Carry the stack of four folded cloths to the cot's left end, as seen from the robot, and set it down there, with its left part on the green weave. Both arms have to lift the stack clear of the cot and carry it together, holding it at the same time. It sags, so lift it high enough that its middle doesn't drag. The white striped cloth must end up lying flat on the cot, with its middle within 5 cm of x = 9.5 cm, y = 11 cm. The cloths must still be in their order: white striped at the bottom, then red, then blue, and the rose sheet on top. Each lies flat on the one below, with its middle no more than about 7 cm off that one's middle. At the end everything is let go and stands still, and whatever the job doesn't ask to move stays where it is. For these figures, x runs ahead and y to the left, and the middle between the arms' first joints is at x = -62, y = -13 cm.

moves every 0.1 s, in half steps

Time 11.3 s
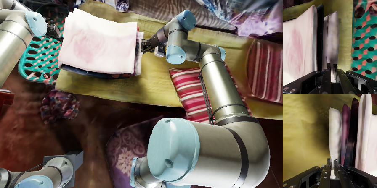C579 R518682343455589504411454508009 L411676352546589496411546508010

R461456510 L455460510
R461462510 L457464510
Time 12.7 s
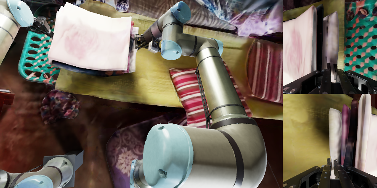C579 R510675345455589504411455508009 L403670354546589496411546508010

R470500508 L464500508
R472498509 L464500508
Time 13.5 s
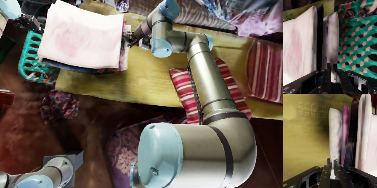C579 R499675347455589504411455508009 L392670356545589495411545507009

R468502508 L464502506
R468502508 L464502506
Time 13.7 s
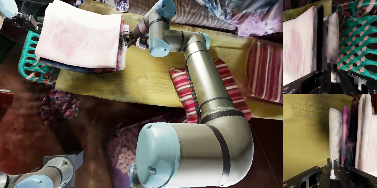C579 R496675348455589504411454508009 L389670357545589495411545507009

R478502507 L474504505
R478504507 L474504507
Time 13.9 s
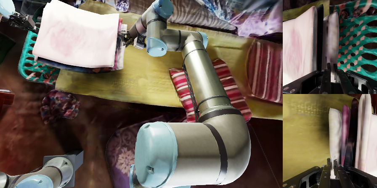C579 R494675348455589504411454508009 L387670357545589495411545507009

R476504507 L472504507
R468504508 L464506508
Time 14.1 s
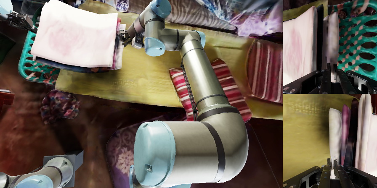C579 R492675349455589504411454508009 L384670358545589495411545507009

R470504508 L464506506
R470504508 L464506508
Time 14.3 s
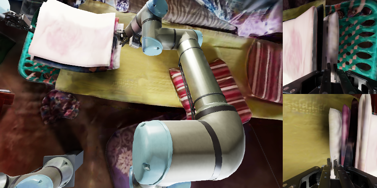C579 R489676349455589504411454508009 L381671359545589495411545507009

R470504508 L464504506
R478504507 L474504507
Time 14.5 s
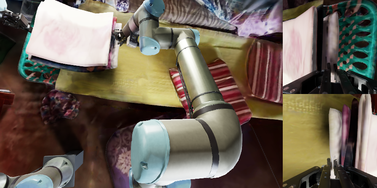C579 R486676350455589504411454508009 L378671359545589495411545507009

R478506507 L474506505
R476508507 L472508507
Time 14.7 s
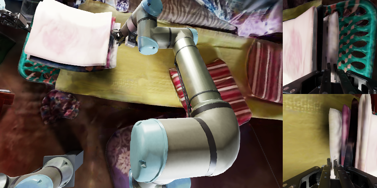C579 R484676350455589504411454508009 L376671360545589495411545507009

R468510508 L464510506
R470510508 L466510506
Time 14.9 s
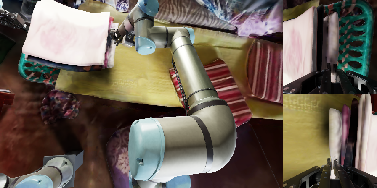C579 R481677351455589504411454508009 L373672360545589495411545507009

R470510508 L466510506
R474508507 L470508506
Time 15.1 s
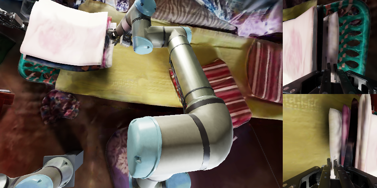C579 R478678351455589504411454508009 L371673361545589495411545507009

R476514507 L472514507
R480518507 L476520505
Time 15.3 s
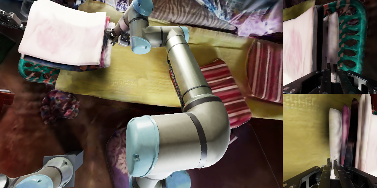C579 R476679352455589504411454508009 L369674361545589495411545507009

R478524507 L474526505
R482518505 L478522505
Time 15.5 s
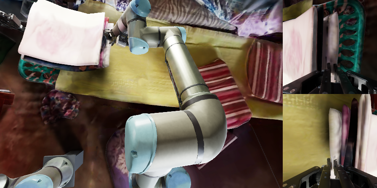C579 R474681352455589504411454508009 L367676362545589495411545507009

R488524503 L484524503
R494528504 L490528501
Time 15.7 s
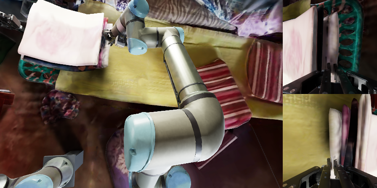C579 R473682353455589504411454507009 L366678362545589495411545507009

R496536502 L492534502
R498532500 L492532500
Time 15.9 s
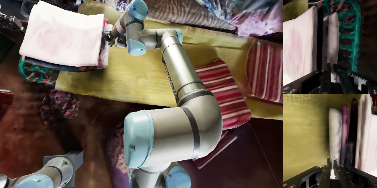C579 R473685353455589505411454507009 L365681362545589495411545507009

R502532498500500506492 L492532500500500494491
R506532498499500512492 L490532499501500488491
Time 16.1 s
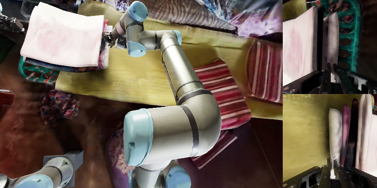C579 R473688353453588505412453507009 L364683362546588495412547508009

R508532498499500514492 L490530501499500486491
R508530498499500514492 L494528502499500486491
